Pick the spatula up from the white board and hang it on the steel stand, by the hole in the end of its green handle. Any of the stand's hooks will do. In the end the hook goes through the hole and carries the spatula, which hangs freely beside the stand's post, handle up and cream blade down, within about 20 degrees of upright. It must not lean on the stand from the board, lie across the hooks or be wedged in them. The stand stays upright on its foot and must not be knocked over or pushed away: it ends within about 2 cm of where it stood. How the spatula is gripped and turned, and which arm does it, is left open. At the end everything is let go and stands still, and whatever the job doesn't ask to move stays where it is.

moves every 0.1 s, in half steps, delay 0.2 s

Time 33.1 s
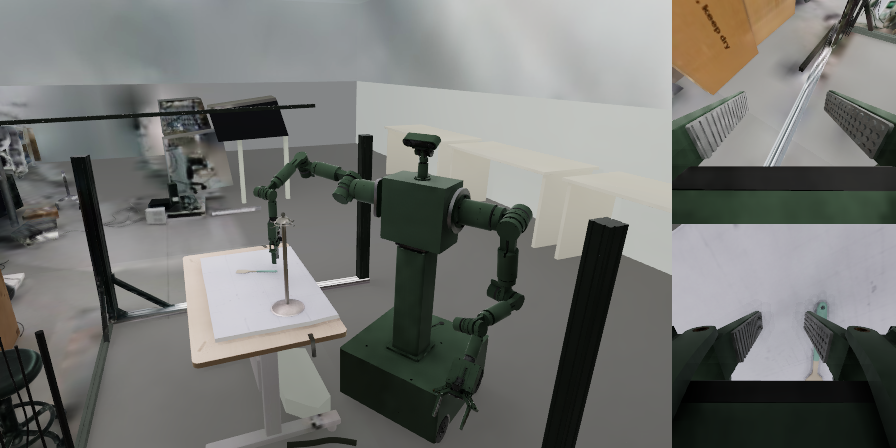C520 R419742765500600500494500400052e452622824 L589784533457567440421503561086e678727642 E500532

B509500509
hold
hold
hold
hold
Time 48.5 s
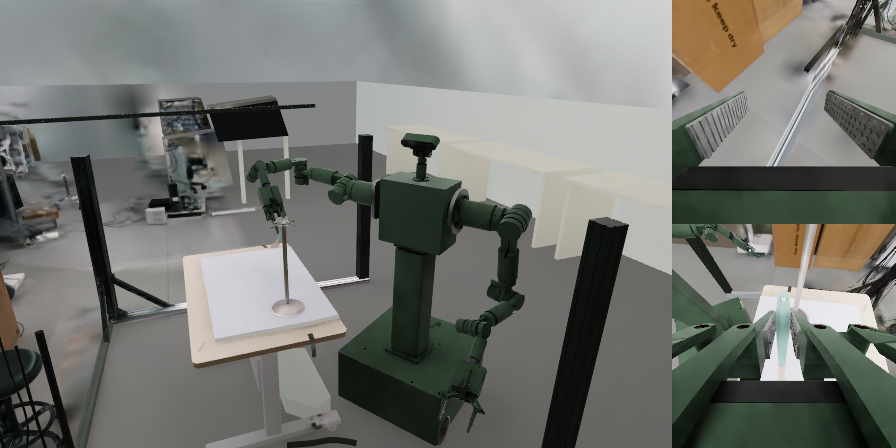C520 R436677708531569434410500457017e451630825 L593784530459567438419503558086e678727641 E500532

R513450458481524494500
R512456459482520496500
R509460466488516497500
R510466473490514497500
R505476479492510499500
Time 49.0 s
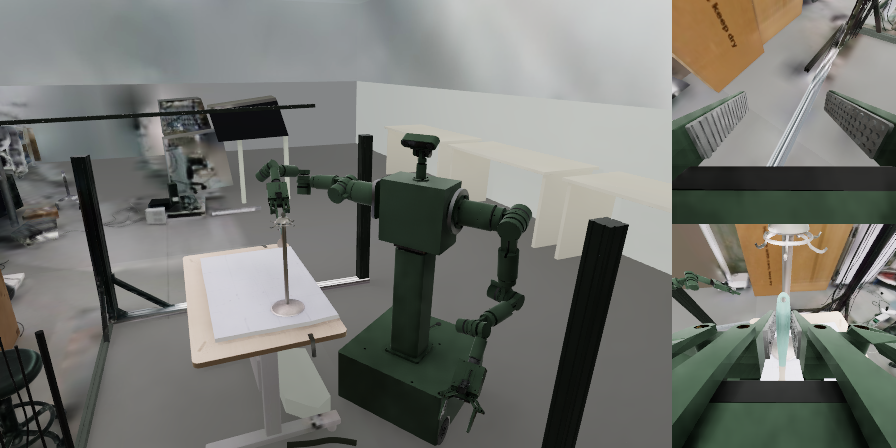C520 R439664696517554418402499479017e454644831 L593784530459567438419503558086e678727641 E500532

R502484486496506501500
R501492494
hold
hold
hold
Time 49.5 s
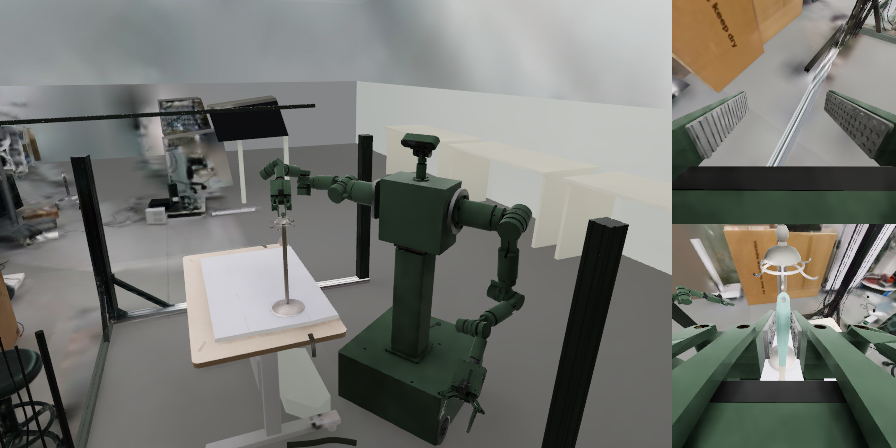C520 R440659692512550414401499486017e454645831 L593784530459567438419503558086e678727641 E500532

R501496494
R502492489
R504494485
R504496485502498499500
R503498490
R501502492
